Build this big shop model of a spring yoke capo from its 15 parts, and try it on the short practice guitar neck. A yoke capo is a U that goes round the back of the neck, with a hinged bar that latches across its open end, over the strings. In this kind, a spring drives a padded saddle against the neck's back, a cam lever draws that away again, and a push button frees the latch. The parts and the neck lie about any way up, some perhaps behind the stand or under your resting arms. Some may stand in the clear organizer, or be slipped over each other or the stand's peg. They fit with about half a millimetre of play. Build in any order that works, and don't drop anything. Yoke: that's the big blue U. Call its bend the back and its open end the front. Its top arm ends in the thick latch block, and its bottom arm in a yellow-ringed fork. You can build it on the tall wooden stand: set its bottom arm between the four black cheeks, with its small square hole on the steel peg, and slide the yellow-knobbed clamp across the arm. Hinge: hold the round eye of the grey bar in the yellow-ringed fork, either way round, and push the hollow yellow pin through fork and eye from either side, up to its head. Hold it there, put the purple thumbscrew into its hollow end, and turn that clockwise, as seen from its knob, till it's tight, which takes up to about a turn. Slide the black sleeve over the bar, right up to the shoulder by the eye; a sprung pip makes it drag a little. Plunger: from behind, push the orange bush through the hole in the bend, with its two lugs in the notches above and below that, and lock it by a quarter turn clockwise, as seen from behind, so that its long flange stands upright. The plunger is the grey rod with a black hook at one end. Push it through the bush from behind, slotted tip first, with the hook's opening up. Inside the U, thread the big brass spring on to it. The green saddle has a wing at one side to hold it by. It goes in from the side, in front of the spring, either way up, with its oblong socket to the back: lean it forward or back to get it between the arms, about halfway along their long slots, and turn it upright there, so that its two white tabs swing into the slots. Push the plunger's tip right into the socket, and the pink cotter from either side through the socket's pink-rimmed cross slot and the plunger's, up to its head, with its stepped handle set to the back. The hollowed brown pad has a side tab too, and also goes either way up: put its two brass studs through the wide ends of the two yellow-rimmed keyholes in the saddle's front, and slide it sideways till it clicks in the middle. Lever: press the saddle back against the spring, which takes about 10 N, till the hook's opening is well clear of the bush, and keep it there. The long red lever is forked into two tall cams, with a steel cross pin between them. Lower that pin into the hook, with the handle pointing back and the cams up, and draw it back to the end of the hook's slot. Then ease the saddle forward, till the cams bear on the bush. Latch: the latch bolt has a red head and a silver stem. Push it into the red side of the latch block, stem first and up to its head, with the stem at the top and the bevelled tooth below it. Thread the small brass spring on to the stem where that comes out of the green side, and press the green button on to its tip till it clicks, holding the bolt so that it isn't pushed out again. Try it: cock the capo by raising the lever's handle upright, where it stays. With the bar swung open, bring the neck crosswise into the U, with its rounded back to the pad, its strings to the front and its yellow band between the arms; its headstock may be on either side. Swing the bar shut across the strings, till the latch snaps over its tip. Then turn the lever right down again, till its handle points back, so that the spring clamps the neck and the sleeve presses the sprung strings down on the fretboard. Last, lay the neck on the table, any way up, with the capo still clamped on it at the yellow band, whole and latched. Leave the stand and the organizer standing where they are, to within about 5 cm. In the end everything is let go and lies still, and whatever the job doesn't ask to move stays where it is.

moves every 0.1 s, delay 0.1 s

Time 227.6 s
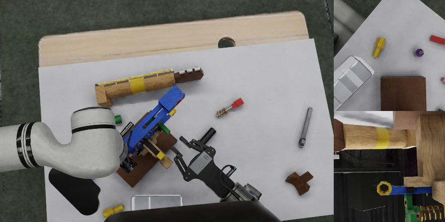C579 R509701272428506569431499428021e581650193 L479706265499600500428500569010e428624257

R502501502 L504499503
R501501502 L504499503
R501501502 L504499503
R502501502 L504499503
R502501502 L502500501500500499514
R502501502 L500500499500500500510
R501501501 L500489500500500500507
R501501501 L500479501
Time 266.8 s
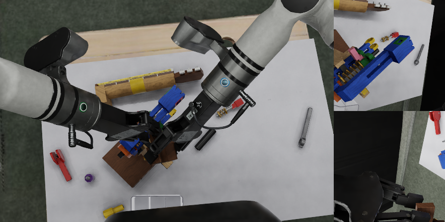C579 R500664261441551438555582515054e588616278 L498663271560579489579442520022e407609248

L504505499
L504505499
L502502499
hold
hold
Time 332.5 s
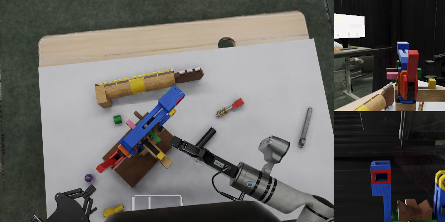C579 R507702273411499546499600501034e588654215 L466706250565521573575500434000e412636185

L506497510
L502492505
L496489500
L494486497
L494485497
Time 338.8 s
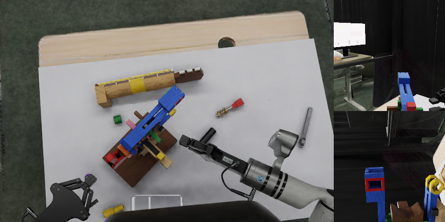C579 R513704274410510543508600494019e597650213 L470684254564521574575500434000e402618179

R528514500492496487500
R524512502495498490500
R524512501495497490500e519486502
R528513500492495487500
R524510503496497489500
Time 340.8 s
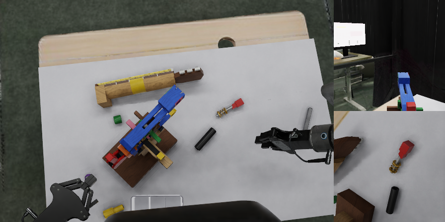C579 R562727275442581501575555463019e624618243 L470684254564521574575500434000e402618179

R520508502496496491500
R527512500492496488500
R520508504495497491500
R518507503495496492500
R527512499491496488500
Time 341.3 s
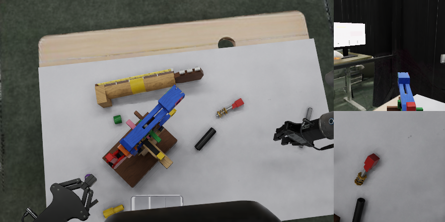C579 R574731277457590490586536463019e620616252 L470684254564521574575500434000e402618179

R518508503495497491500
R513506502496496493500
R521509499493497491500
R520508501494497491500
R507504500497498496500e491510504
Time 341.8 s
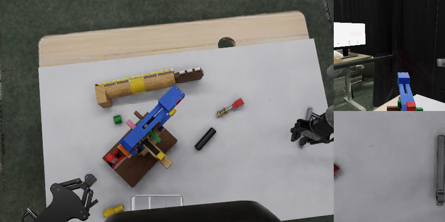C579 R587736277475594478592516464019e613618261 L470684254564521574575500434000e402618179

R506504500497498496500e492510502
R511506498496498495500
R508505499497498496500
R506504499498499497500
R506503499498499497500
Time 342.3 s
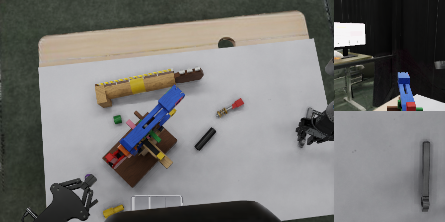C579 R592738278483595472594507466019e607622264 L470684254564521574575500434000e402618179

R505503500498499497500
R504503500498498498500
R504502499498498498500
R504502499498499497500
R502502499
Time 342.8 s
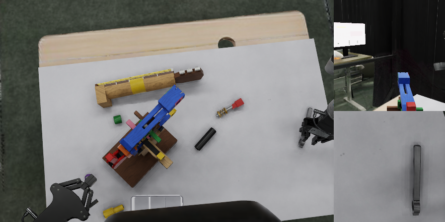C579 R595739278488594469595501468019e603624266 L470684254564521574575500434000e402618179

hold
hold
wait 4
R505505514507500498500
R510511528514500496500
R509507520510500497500
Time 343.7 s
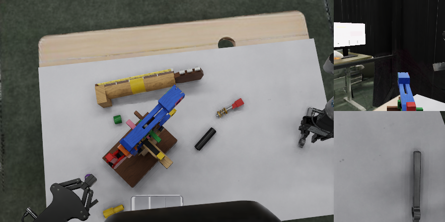C579 R596742281491596474595500468019e603624266 L470684254564521574575500434000e402618179

R509507520510500496500
R509511527514500495500
R508508520511499497500e509503490
R507507515508499498500e506507490
R507510515508500497500
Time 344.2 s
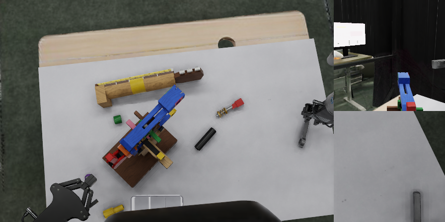C579 R600746292498600494595500468019e607623263 L470684254564521574575500434000e402618179

R503509514508500498500
R500510508505499499500
R501511503
R500511502
R498506501
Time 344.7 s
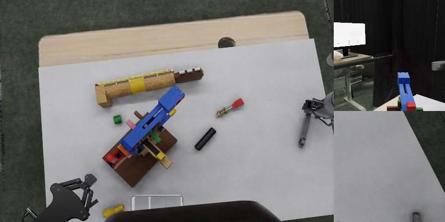C579 R603751297501600503595500469019e606627261 L470684254564521574575500434000e402618179

R497505500
R498506501
R497506500
R497506500
R498506501
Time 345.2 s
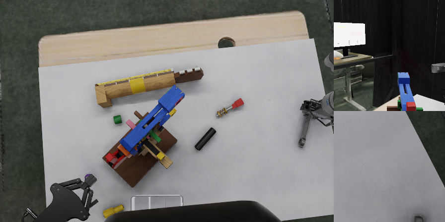C579 R603754297501600503595500469019e603630261 L470684254564521574575500434000e402618179

R498504500
R497502500
hold
hold
hold
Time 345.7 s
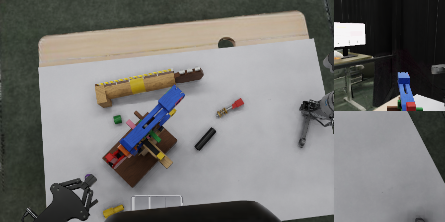C579 R602755297501600503595500469019e602631261 L470684254564521574575500434000e402618179

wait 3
R499500500501500500482
R499500500501500500482
R502500500500500499492
R503500500500500499492
R502500500500500500492
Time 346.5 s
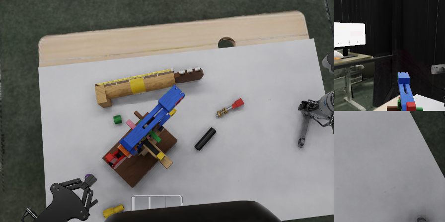C579 R602755297501600503595500468009e603631261 L470684254564521574575500434000e402618179

R501493500
R501485499
R504479500
R506476501
R505485502
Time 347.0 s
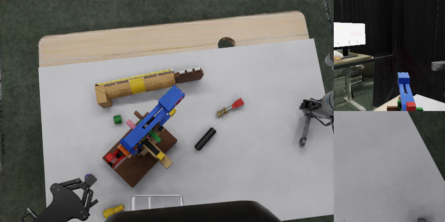C579 R601749297500600503595501468010e607626261 L470684254564521574575500434000e402618179

R505495502
R503499499
R502499499
hold
hold
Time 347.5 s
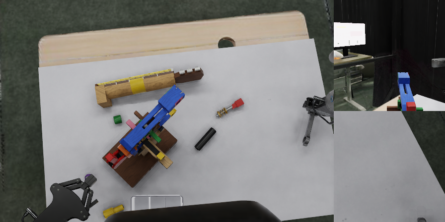C579 R601747298500600503595501468010e609622262 L470684254564521574575500434000e401617179

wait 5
R489492505501502499492 L490503509498499505500
R477484510502504499492 L480506519497498510500
R471480516503502499492 L475508524497497512500
R484487511e499497503 L485506515498499507500
R482487510502500499492e499500501 L484505514498499507500
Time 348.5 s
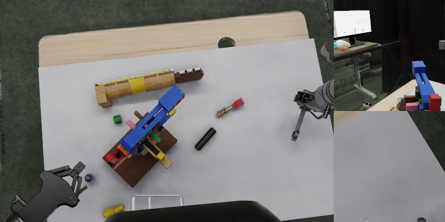C579 R593741301502600505593500463010e608618266 L463687261559531574577507436000e399613180

R477485507501504499492 L479507520497498509500
R469482511502503499492 L475508523497497510500
R480487510502502499492 L484505515498498507500
R480488507502501499492 L484505515498498506500
R475486508502504498492e490500507 L478507520498497508500
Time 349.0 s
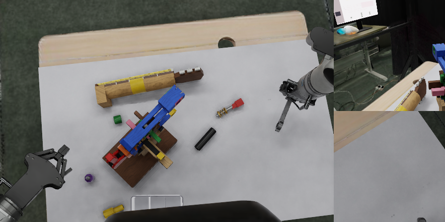C579 R583734305505600508590499457010e605616269 L453690269551543574577514438000e397609183

R467483511503503499492e486501509 L474508523497497509500
R478489506 L484505514498498506500
R478489505501501499492 L483504515498498506500
R473486507502504499492 L478505519497497507500
R463484508503503500492 L473505524497496508500
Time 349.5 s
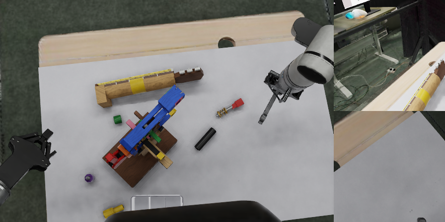C579 R571727308508599511587498450010e599615273 L442694278541552574578522441000e395608186

R477490505 L484503515498498505500
R476490505502502499492 L484502515498498505500
R472487505502505498492 L477504519497496507500e498501507
R463485507503503499492 L473502523496495508500
R476490504 L484502514497497505500
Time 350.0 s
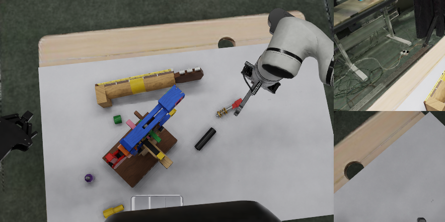C579 R557720311511598514583499444010e589614278 L430696288529561574579528445000e393607191

R476491503501502499492 L484500515498497504500
R472488504502505499492e474504504 L477502519496496506500
R461486504503504500492e469504504 L472500524496495507500
R477492501 L483499516497497505500
R475493500501502499492 L483499515496496505500
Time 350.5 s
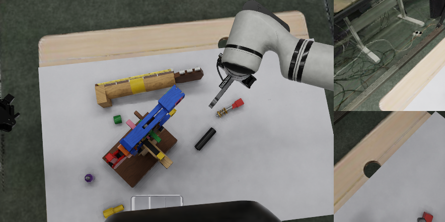C579 R543715313514598517579500438010e577614281 L419697296518568571579533449000e392606198

R471491501502505498492 L477499519495494505500
R460489499502504500492 L473497524495493506500
R475494498 L484498515496496504500e497490522
R479497495501502499492 L486497516494495503500e498482532
R476497492501504499492 L478498521491493505500
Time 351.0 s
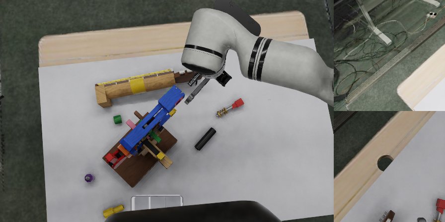C579 R531711314517597519574500433010e564613282 L409698304505576565582534454000e391603209

R475498491 L482494521494495505500
R489499495 L492495517491494502500
R498500498 L493498515486491501500
L506492518486492498500
L519495512486493495500
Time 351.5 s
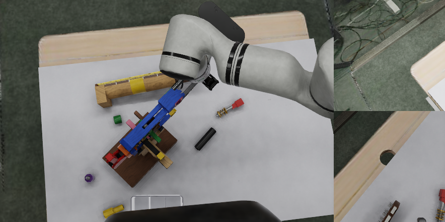C579 R524710312518596519573500431010e557613281 L401697312493587548586530459000e394594229

L532498504485494493500
L539499499485496492500
L529499500491499494500
L528499497492500494500
L532498493490500493500
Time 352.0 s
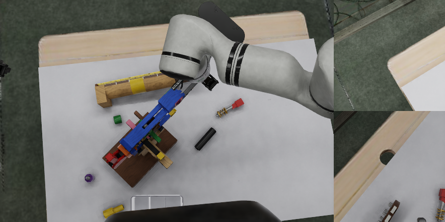C579 R524710312518596519573500431010e557613281 L413696313499596527592512461000e402593244

L538497496491501492500
L536497494491501493500
L537496491491502493500
L540495491491503492500
L538495489491503492500
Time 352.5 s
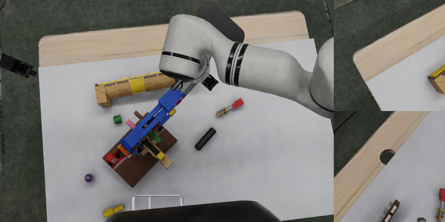C579 R524710312518596519573500431010e557613281 L430694309511599510591493460000e408595252

L538494488492503492500
L538493489492504492500
L524496493495503495500
L524495492495503495500
L529493488493504493500
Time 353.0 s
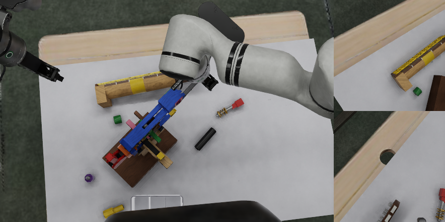C579 R524710312518596519573500431010e557613281 L445691304523597496588478457000e415597257

L538491486493505491500
L523495491496503495500
L521494490495503495500
L528492486493505493500
L536490483493506492500
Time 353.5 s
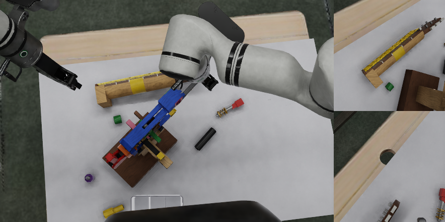C579 R524710312518596519573500431010e557613281 L458688298533593484582463455000e420599261

L522494490496504495500
L521495489495505495500e512508505
L526494484493506493500
L530493482493507492500
L518495489496504495500
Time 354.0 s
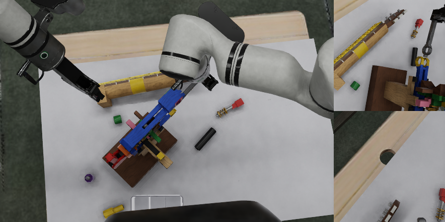C579 R524710312518596519573500431010e557613281 L471684291541586471572450453000e427603264

L515496491497503496500
L514497490497504496500
L515497490497504496500
L513497492497503497500
L510498494498502497500
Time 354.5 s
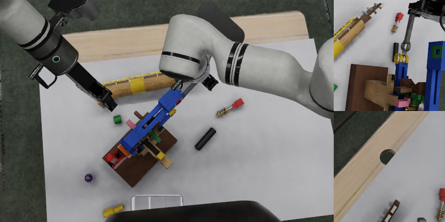C579 R524710312518596519573500431010e557613281 L478683287545582464566442452000e431605266

L509498495498502498500
L507498495498502498500
L507499495499502498500
L507499495499502498500
L507499495498502498500
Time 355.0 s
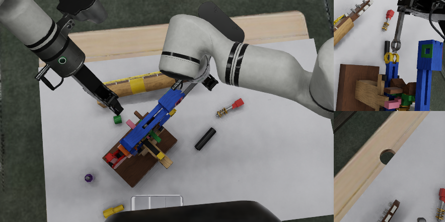C579 R524710312518596519573500431010e557613281 L481682284547579461563439452000e434606267

L505499496
L504499498
L502499499
L502499499
L502499499
L502499499
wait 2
R501501501501500499492
R501502502
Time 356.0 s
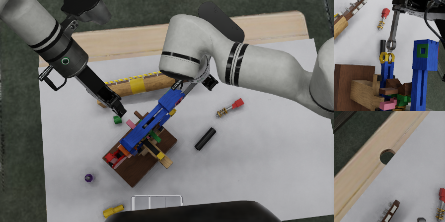C579 R524710312518596519572500431010e557613281 L482682283547578459561437452000e436606267

R501502502
R501500502
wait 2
R499500500
R498500499500499499492
R497501497
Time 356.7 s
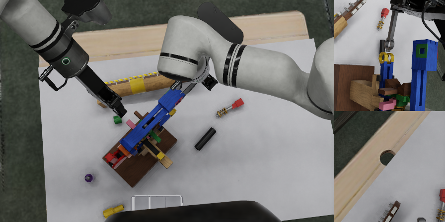C579 R524710312519596520572500431010e556614280 L483682283547578459561437452000e436606267

R498501497
R498501496
R497501495
R497501496
R497502496
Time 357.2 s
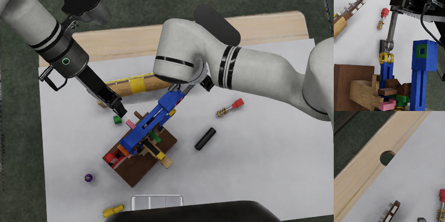C579 R524710312520596521572500431010e555614280 L483682283547578459561437452000e436606267

R497502496
R497502496
R497502496
R497501496
R500500500500500500492
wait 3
R501500501
R502500502498500501492
R502500502
R503499503
R502500502
R502500502
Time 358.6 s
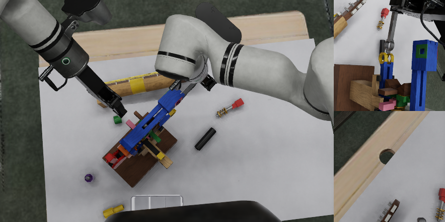C579 R524711312519596519573499431010e555614280 L483682283547578459561437452000e436606267

R501499502
R501499502
R502499502
R502499501
R502499501
R502500502
R502500502
R502499502
R502499502
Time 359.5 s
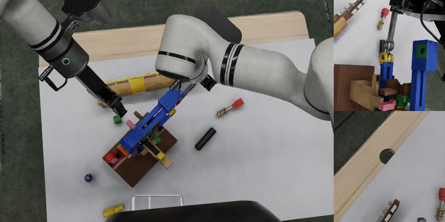C579 R524711312519596519573499431010e555614280 L483682283547578459561437452000e436606267

R502499502
R502499502
R502499502
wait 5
R499501499
R498501498499500499492
R499501498
R498500499
hold
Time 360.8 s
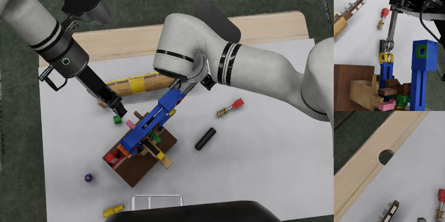C579 R524711312520596518573498431010e554614280 L483682283547578459561437452000e436606267

hold
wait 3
R498501498
R497501496
R497501496
R497501496
